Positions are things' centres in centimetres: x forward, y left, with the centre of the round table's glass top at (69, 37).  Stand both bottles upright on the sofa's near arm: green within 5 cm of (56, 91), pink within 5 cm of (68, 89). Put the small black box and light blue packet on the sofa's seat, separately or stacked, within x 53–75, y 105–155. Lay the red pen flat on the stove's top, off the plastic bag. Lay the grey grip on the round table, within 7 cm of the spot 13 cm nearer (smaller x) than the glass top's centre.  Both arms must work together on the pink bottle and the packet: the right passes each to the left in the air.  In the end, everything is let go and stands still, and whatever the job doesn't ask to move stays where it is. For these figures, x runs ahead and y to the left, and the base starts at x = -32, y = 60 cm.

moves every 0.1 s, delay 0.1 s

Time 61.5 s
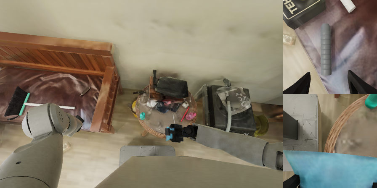C568 R549752280453588502502499600068e635624236 L375773304463588529562500578054e425620279 E500568

R503506501 L500498500
R503506501 L500498500
R503506501 L500498500
R503504501 L500498500
hold
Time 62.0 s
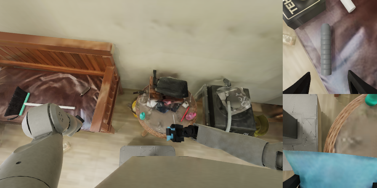C568 R551754280453588502503499600068e634624236 L375773304463588529562500578054e425620279 E500568

R498499501 L500498500
L500498500
L500498499
R502498500 L500498500
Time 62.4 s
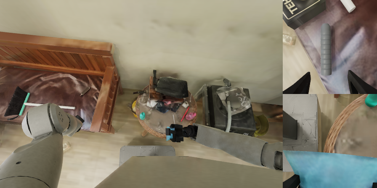C568 R549754280452588502503499600068e634624236 L375773304463588529562500578054e425622277 E500568

R501498500 L500498500
hold
L500498500
R500498500 L500498500
R501498500 L500498500
R500498500 L500498500
L500498500
L500498500
L500498500
L500498500
L500498500
hold
R500498500 L500498500
L500498500
R503495502500500502490 L495505501
R506492505500500504490 L490511502
R508489507500500506490 L487520503500501500500
R512489507500500505490 L488526500
R512489508500500505490 L493531502e515557439
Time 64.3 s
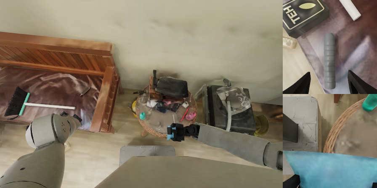C568 R551750282446584501503500600068e637624236 L368777306462588529562501578054e426630267 E500568

R508495505500500503490 L496525502e510544457
R509499507501500504490 L497524502e505538472
R504500504501500503490 L498519502
R505495507501499506490 L497519506
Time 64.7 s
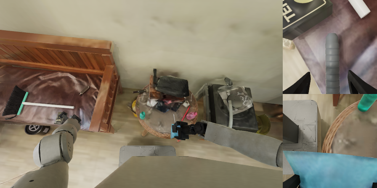C569 R551739280441581502503500600067e641616232 L364778304463588529563501578054e427636253 E500568

R512493510500500507490 L495519510
R516489515501500508490 L495517510
R519491516501500508490 L496514508
R516490513501500508490 L496509505
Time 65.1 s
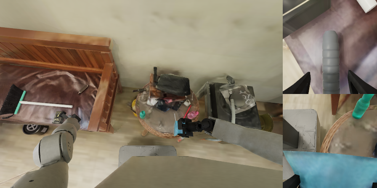C568 R557734286433574502504501600067e648615232 L366782308463588529563500578054e428640255 E500568

R514489512501500508490 L497506504
R515487512501500509490 L498503504500500500460
R515487513501500509490 L499501504500500500460
R516488514501500508490 L500501504500500500472
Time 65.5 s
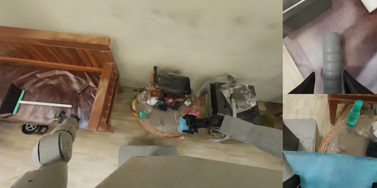C569 R559721283424565502504500600067e648607225 L362777302463588529563500578026e425636249 E500568

R516487513501500508490 L500501503500500500488
R515486513501500509490 L500502501500500500488
R515486513501500508490 L500502500500500500488
R515487513501500508490 L500500502
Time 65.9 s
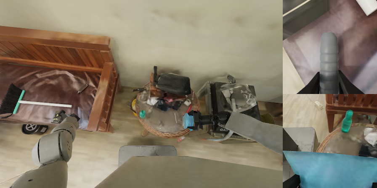C569 R564716288417555503503500600067e650605225 L362776303463588529563500578026e425635250 E500568

R510493509501501505490e501502497 L500496501
R504499504e500504496 L500494500e512524451
R504495503500500504490 L499483503e518534423
R508493501499499507490 L500472501e523541400
